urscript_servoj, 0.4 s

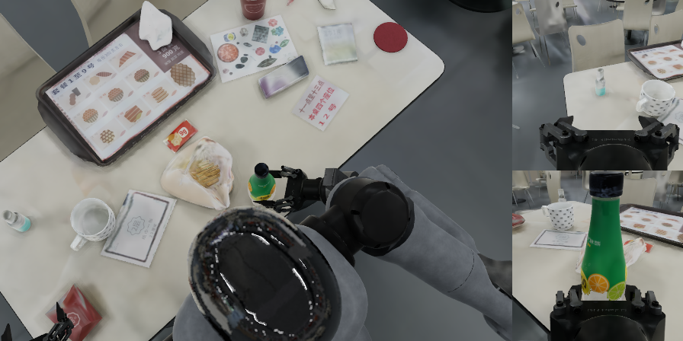R joints -129 68 48 124 8 0 -38, 229 -200 70, 67 54 -51, 62 -78 -1, 62. L joints 128 -72 -75 -137 -28 31 31, 306 341 182, 80 -21 -57, -27 -96 -2, 102. Camera -51 49 1416, 23 -19 -95, -65 -76 0
servoj([-2.2467, 1.1872, 0.8420, 2.1646, 0.1429, -0.0006, -0.6582]) # right
rq_move(99) # right
servoj([2.2417, -1.2494, -1.3044, -2.3909, -0.4840, 0.5331, 0.5362]) # left
rq_move(0) # left

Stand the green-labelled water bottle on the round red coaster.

servoj([-2.2858, 1.2144, 0.9725, 2.1966, 0.2521, -0.0343, -0.6555]) # right
rq_move(199) # right
